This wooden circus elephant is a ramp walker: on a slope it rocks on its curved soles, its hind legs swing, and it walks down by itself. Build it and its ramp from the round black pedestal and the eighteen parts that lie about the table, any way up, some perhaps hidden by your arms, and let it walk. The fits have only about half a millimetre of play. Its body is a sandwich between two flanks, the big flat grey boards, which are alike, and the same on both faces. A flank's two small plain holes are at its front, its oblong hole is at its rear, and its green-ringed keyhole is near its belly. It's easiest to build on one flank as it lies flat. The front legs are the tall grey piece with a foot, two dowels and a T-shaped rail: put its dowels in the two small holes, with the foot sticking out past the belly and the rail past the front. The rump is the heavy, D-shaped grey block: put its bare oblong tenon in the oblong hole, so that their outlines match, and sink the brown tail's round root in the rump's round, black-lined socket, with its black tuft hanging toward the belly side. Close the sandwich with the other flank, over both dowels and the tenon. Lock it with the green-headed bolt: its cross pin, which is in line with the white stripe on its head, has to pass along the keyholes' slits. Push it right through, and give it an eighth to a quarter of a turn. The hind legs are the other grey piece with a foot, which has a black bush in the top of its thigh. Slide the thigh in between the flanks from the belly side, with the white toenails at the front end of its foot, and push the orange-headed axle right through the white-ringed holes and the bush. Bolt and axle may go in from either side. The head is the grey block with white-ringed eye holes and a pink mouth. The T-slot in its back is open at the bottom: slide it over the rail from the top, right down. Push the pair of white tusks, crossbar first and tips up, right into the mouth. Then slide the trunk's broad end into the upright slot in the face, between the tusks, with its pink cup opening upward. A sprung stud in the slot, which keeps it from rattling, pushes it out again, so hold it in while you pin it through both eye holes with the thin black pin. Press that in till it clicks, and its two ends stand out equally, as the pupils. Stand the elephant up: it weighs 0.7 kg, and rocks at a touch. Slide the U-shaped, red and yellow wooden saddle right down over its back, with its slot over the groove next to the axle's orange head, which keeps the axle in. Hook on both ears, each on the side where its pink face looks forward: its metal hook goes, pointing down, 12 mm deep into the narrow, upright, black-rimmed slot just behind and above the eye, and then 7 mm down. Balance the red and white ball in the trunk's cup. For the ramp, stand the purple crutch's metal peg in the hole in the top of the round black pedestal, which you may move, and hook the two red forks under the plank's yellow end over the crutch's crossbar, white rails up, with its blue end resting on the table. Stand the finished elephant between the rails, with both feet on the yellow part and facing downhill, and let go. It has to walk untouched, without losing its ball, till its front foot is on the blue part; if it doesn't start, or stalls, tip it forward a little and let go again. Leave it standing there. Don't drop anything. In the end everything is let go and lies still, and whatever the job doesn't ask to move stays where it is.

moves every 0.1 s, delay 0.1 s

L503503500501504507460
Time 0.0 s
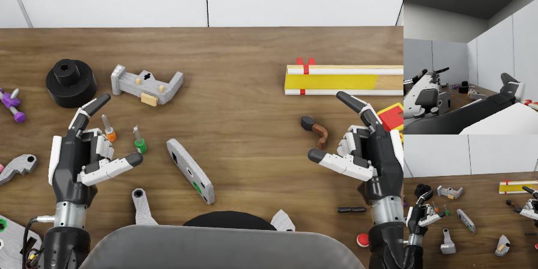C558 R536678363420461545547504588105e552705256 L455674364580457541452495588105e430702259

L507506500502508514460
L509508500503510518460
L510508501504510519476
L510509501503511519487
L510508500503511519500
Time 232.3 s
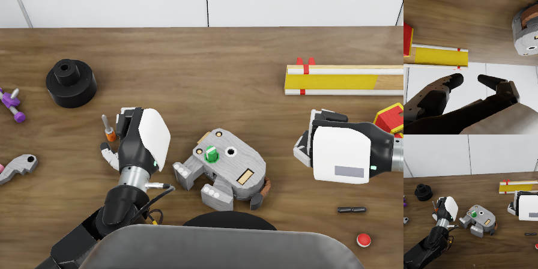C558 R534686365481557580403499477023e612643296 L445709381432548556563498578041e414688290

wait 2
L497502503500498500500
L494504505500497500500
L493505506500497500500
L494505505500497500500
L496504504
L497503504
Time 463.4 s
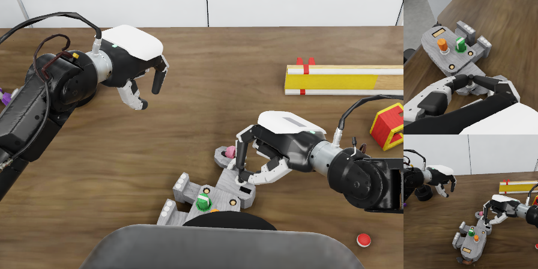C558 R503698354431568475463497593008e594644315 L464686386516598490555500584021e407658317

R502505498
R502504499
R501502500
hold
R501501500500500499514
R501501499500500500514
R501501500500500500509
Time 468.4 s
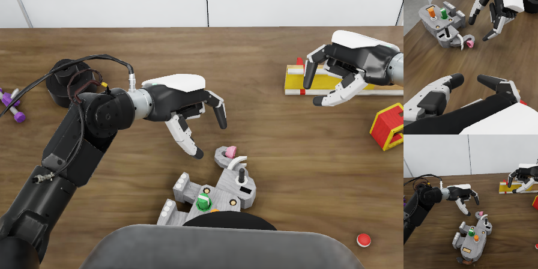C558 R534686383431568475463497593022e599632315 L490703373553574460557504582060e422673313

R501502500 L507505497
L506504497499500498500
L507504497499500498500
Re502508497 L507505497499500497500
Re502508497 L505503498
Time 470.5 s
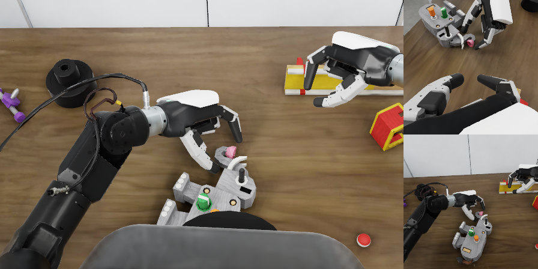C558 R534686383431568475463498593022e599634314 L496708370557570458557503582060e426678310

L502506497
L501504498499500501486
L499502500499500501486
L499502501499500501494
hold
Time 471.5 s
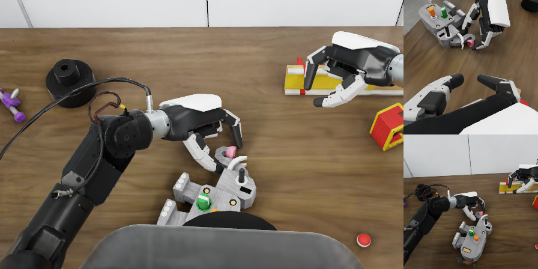C558 R534686383431568475463498593022e599634314 L497710369557571457557504582045e426678309

hold
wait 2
L499501500500500500486
L499501500500500500486
L500500500500500500489
L500500500500500500489
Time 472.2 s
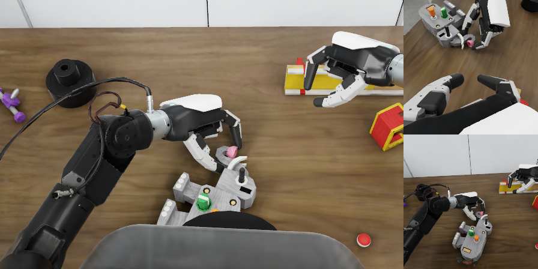C558 R534686383431568475463498593022e600635313 L497710369556571457557504582044e426678309

L500500500500500500489
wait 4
R489501490502504504474
R478502480504508506474
R473505471503507507494
R472506468503507507500
R472505470504508507500
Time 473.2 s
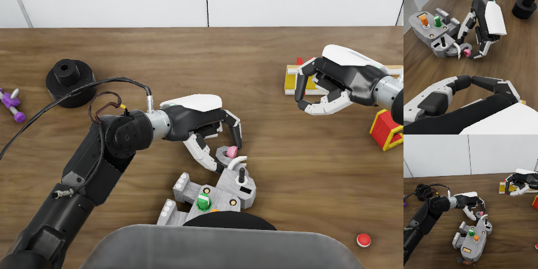C558 R526687378425564486474491596000e602638311 L497710369556571457557504582044e426678309

R474505471504508507500
R472505470504507507500
R470506469504508508500
R470505470503507507500
R473506472502506507500e485520504
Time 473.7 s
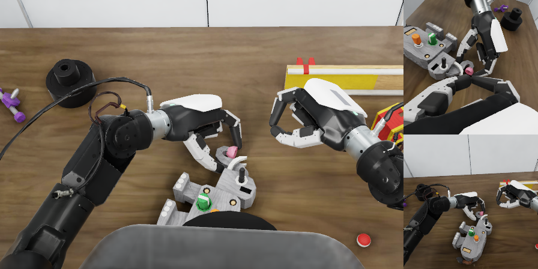C558 R512689365417556505492479597000e600650307 L497710369556571457557504582044e426678309

R477505477502505506500e484514506
R481505480502504504500
R483504484502503503500
R487505486501503503500
R492504490e491504505
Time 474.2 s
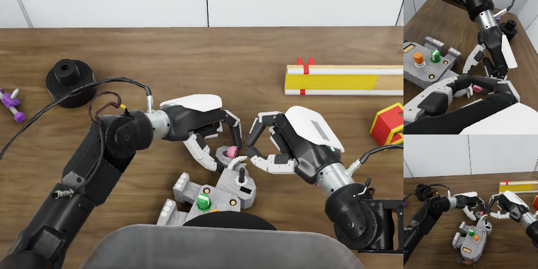C558 R504689359414549516502473596000e594658309 L497710369556571457557504582044e426678309

R494505493500501501500e493501505
R496507495
R495506496500501501500
R496506496
R496508496500502501500
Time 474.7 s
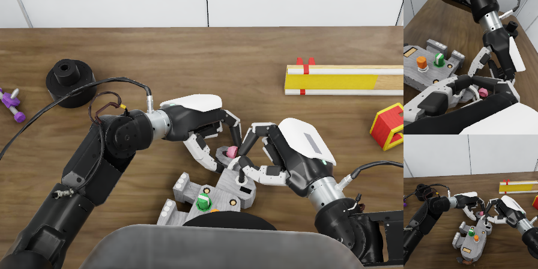C558 R501691356414547517504473596000e592660309 L497710369556571457557504582044e426678309

R497507497
R499506497
R501503499
hold
hold
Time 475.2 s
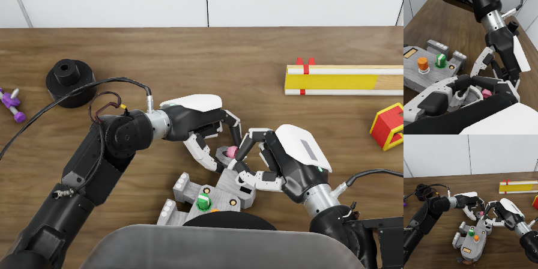C558 R500693355413546518506473596000e590662309 L497710369556571457557504582044e426679309

L499498499503502497490
L499496498506504495490
L498498496505502496490
L495500494501500499490
L498501495
L502500497
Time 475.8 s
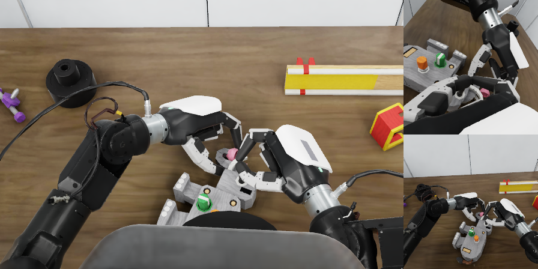C558 R500693355413547518506473596000e590662309 L497710367557571459560498580044e425680308

L501499499
L497498501
L495498502500500499490
L498499501
L501501499
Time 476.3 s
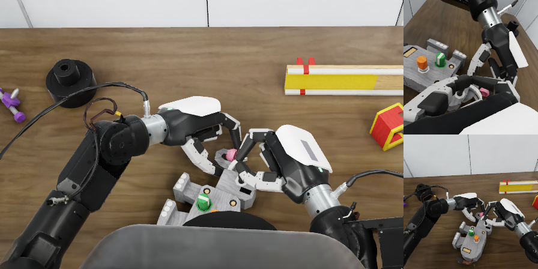C558 R500693355413547518506473596000e590662309 L497710367557571459560498580044e425680307

L502500499
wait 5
R499504499
R499508499
R499508499
R499508498
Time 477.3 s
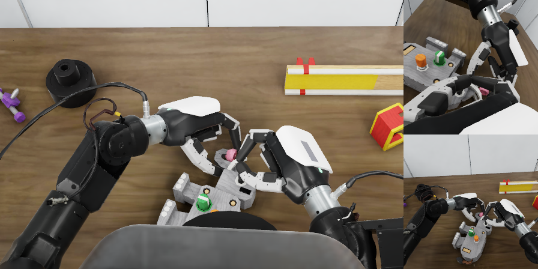C558 R501695356414547519506473596000e590663309 L497710367557571459560498580044e425680307

R498507498500499500500
R498508498
R499510498
R499512497
R499513496
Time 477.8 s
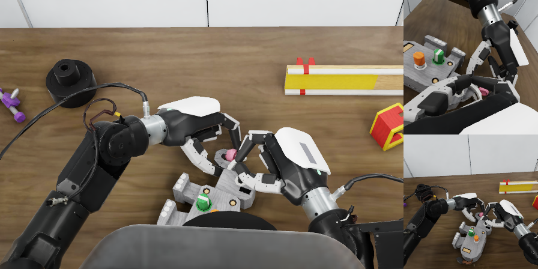C558 R500696356413546520506470595000e589664308 L497710367558571459560498580044e425680307

R499513496
R500512495498499498500
R500512495497499498500
R500512495497499498500e501506495
R500508496e501506495
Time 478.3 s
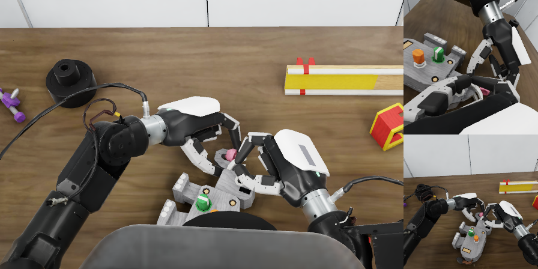C558 R500698356413546519505470595000e589665308 L497710367558571459560498580044e425680307

R500505497
R500504497
R500503498
R500503498
R500503498
R500502498
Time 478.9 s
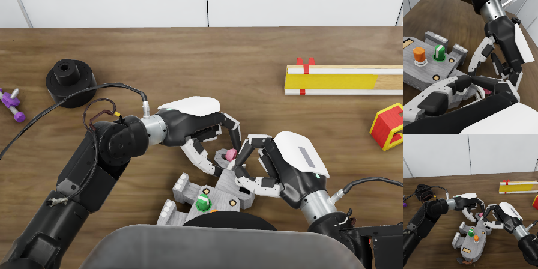C558 R500698356413546519505471595000e589666307 L497710367558571459560498580044e425680307

R500502498
R500502499
R500502499
R500502499
hold
R500505499 L500501500500500500527
R500508499 L500501500500500500527
R499509499 L496495503500500500514
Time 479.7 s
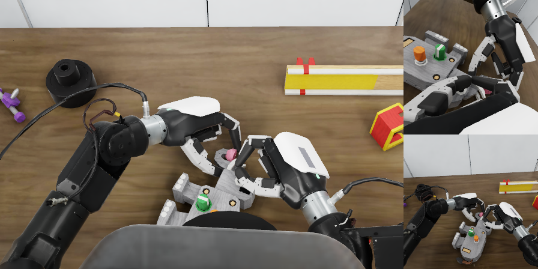C558 R500699356413546519505470595000e589667307 L497710367558571459560498580055e424680307

R499509498 L493491505500500500505
R499504500 L491490506
R500500504 L491490507
R500500504 L492492506
R501501503 L494493505
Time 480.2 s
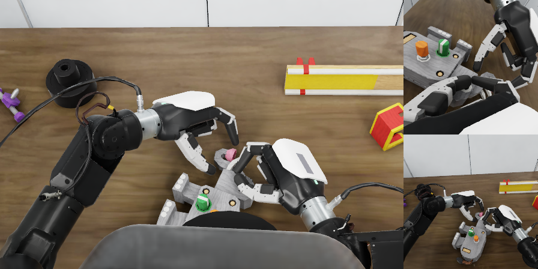C558 R500702354413547517504472596000e589668306 L494707368558570458560498580056e423678308

R501501503e500505496 L495495504
R501504503e500507494 L497497503
R501507503 L498499502
R501508502
R501508502
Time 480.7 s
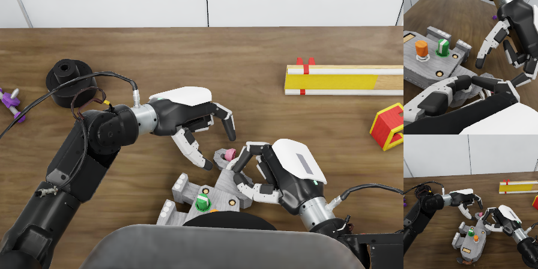C558 R499702355413545518504470595000e589670304 L493705369558570459560498580056e422677309

R502507502
R502507501
R503508501
R503508501
R502507501
R502507501
R503508501
R503508501
R503507501
R502507501
R503508502
R503508501
R508495499 L488494506501496504506
R513483498 L476488513502492508506
R515474498 L470485518503490510505
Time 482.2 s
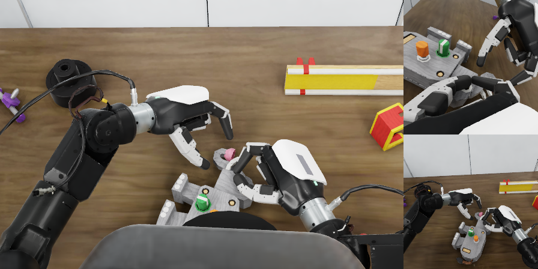C558 R501703353414548516504474597000e591668303 L489704371556573461556501583058e421676310

R523468499 L469485519502490510500
R530468499504501502500 L469487518502490509500
R535474499504502502500 L470489518503490509500
R535475498504502502500 L469490518503489510500
R535475497504501503500 L469491517502489510500
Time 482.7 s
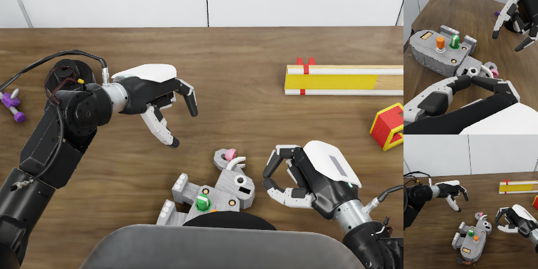C558 R514695348414549516504475597000e603660298 L475698380550582473541505591058e415671312

R535477495503501502500 L471491517502490510500
R536478495503501501500 L471492517502490510500e501495505
R536477495503501502500 L470493517502490510500e503497505
R535478496503501502500e525477472 L473492517501490508500
R522483500504502501500e515487481 L473493517501490509500
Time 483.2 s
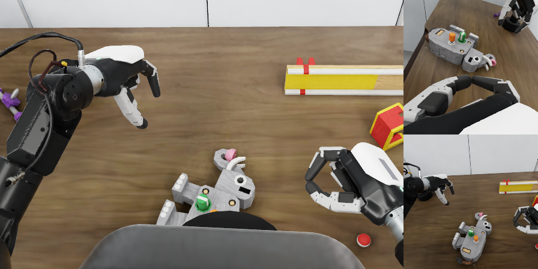C558 R530690342414549515503476597000e614650289 L461695389540590483524507597058e413667314

R509487504504502501500 L469493519502489510500
R500487506504501502500 L470494518502489509500e505497505
R499486507504500502500 L470496517502489510500e509499506
R500487508504501502500 L472497517501489508500
R500487508505501502500 L477497515501491507500
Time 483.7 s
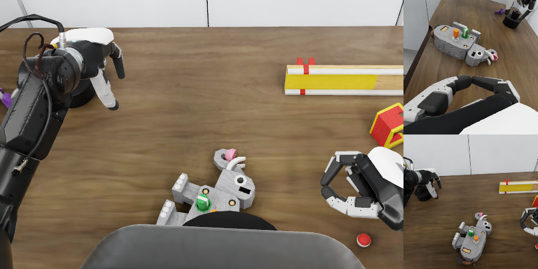C558 R533690342414549516504476597000e617648285 L446693397526596492505506600058e414664317

R499490506504500502500 L473497517502490509500
R500493504 L469497519502489511500e513497509
R500496502 L470497518502490510500e516499508
R500498501 L477499516501490506500
L480502514501491507500
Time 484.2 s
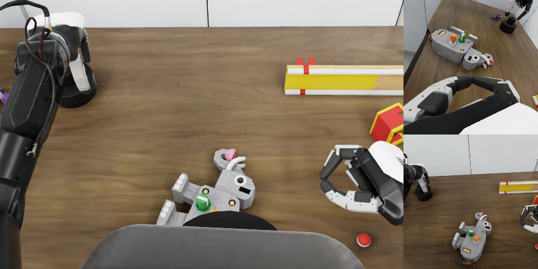C558 R532687343413547517504474596000e617648285 L432691406512599498488503599058e418661320

L478500514501492507500
L483499511501494506500
L487503509501495505500e517503505
L491507508502496504500e519507503
L499511505501498500500
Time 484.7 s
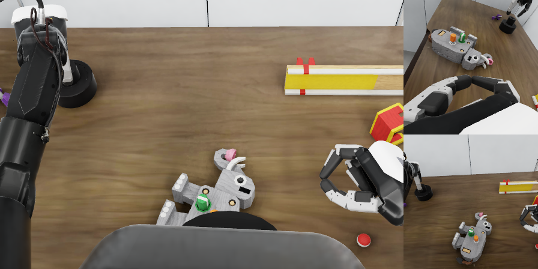C558 R532687343413547517504473596000e617648285 L422692411502600502477499597058e423659323

L499510503500498501500
L495507503500498502500
L495505504501498502500e513503502
L495504504501498502500e515504502
L500506504501498500500
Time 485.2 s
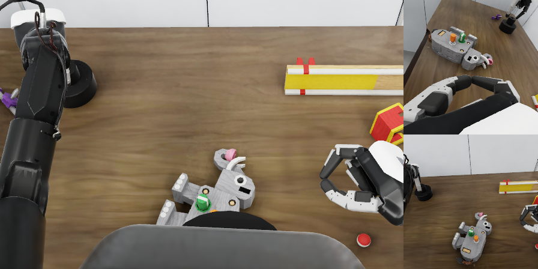C558 R532687343413547517504473596000e617648285 L420695412499600502473498596058e427660323

L501505503
L500502502
hold
hold
hold
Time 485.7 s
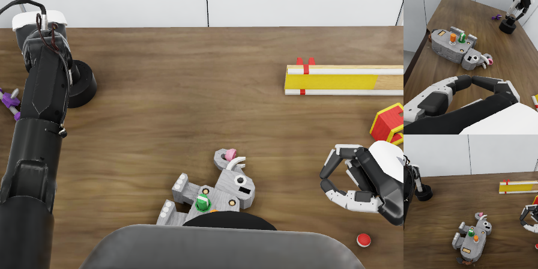C558 R532687343413547517504473596000e617648285 L420697413499600502473498596058e429661324

L500504501
L500508501
L500510500
L500510500
L500507500e510504500
L500508499e511505500
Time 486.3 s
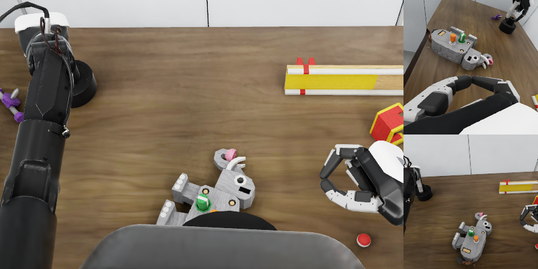C558 R532687343413547517504473596000e617648285 L419699414497600503473497596058e430661324

L504510500
L504510500
L501506499499501500486
L500503499500501501486
L500501500500500501494
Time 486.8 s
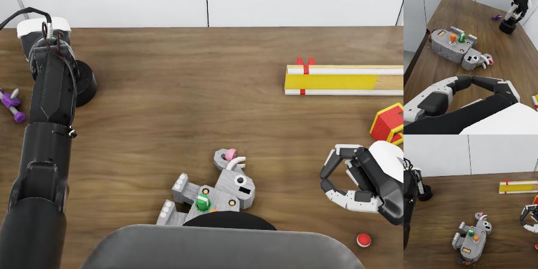C558 R532687343413547517504473596000e617648285 L420702414499600502473497596055e433662324

hold
hold
hold
L499501500500500500490
L500500500500500500490
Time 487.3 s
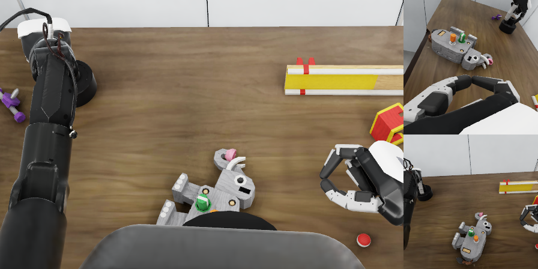C558 R532687343413547517504473596000e617648285 L420702414498600502473497596045e433662324

hold
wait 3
L500500500500500500486
L500500500500500500486
L500500500500500500486
hold
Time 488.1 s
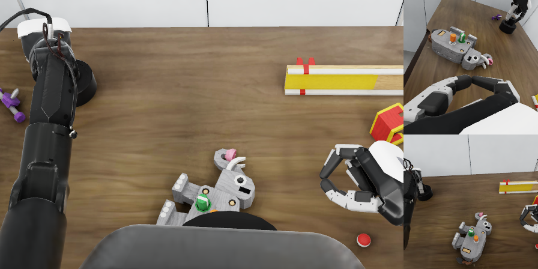C558 R532687343413547517504473596000e617648285 L420702414498600502473497596044e433662324

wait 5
L501487500
L502473500500501500490
L514469504501507500490
L525469509502513501490
L526477509502513501490
L530484507501514500490
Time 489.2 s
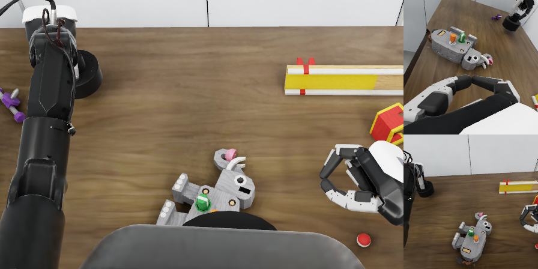C558 R532687343413547517504473596000e617648285 L426694414498600501482498598044e433661324

L534489505500515500490
L530491504500513500490
L532492504501514499490
L536493503501516499490
L529494502501513500490
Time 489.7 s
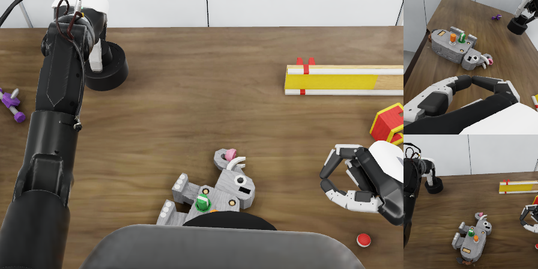C558 R532687343413547517504473596000e617648285 L441691415499600500507500600044e435659326

L532495502502513500490
L536496501502515499490
L530497501502513499490
L530499500502513500490
L529500499502513500490
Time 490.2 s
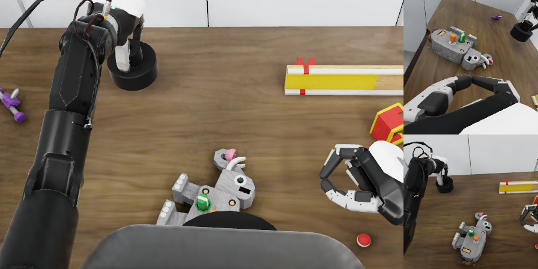C558 R532687343413547517504473596000e617648285 L455691414499600502528498596044e438660326

L527501498501512499490
L521501498501509499490
L513505500501505499490
L508507500501503499490e493499500
L506510499e492499500
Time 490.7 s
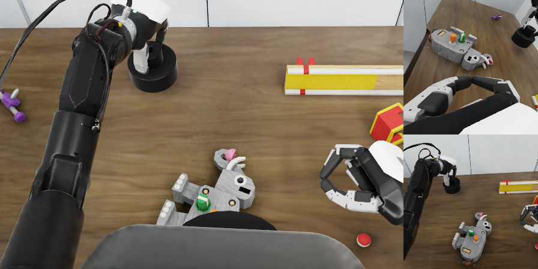C558 R532687343413547517504473596000e617648285 L465693413502600503541496591044e439660326

L500510500500502502490
L498508501
L500506500
L502506500501502500490
L503505501
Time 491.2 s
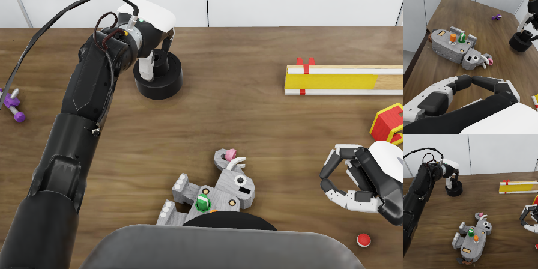C558 R532687343413547517504473596000e617648285 L465697413500600503542497591044e438660325

L503504500
L502502500e495498501
Le494497501
L499499501
L497496502
